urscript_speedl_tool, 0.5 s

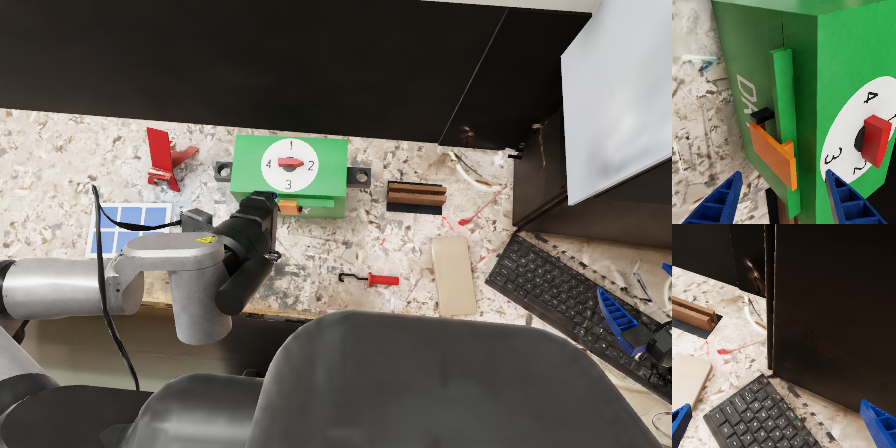R 440 646 81, -25 59 77, 94 -2 33, 102. L -107 745 220, 19 80 57, 7 -59 80, 51. Camera 914, 0 97 26, 100 0 0

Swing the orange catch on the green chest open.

speedl(in_tool([0.000, 0.000, 0.000, 0.00, 0.00, 0.00]), a=5) # right
rq_move(0) # right
speedl(in_tool([-0.017, -0.002, 0.003, 0.11, 0.14, 0.11]), a=5) # left
rq_move(129) # left
